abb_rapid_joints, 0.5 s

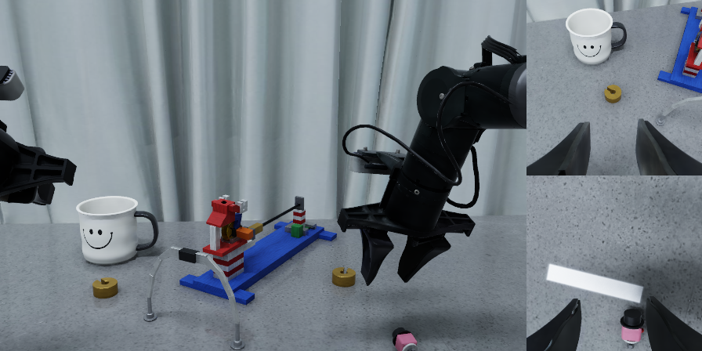R joints 23 87 -75 6 62 9, 315 -133 87, 25 21 -94, 24 -96 -15, 43. L joints 0 51 -53 -14 43 17, 280 259 199, 81 -15 -57, -19 -98 -1, 32. Camera -287 31 369, 96 -3 -27, -3 -100 0
T_ROB_R: MoveAbsJ [23.0,87.5,-74.9,6.4,62.2,8.7], vmax, fine, tool0;
T_ROB_R: g_MoveTo 43.1;
T_ROB_L: MoveAbsJ [0.3,50.5,-53.5,-14.5,42.7,16.9], vmax, fine, tool0;
T_ROB_L: g_MoveTo 31.7;

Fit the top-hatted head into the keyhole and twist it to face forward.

T_ROB_R: MoveAbsJ [20.8,86.5,-70.2,7.5,62.8,8.1], vmax, fine, tool0;
T_ROB_R: g_MoveTo 43.7;
